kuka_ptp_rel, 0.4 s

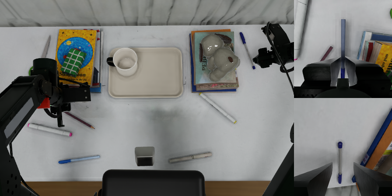R joints -20 141 120 -58 -21 -31, 508 -351 49, 24 32 -92, -29 92 25, 35. L joints 4 112 64 -36 -1 87, 353 292 34, 11 2 -99, 98 15 11, 8. Camera 156 9 843, 26 2 -97, 2 -100 -1

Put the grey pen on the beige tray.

R: GRIP(34.3)
L: PTP_REL {A1 -13.97, A2 -0.06, A3 8.35, A4 -7.35, A5 -1.24, A6 -11.35}
L: GRIP(0.0)
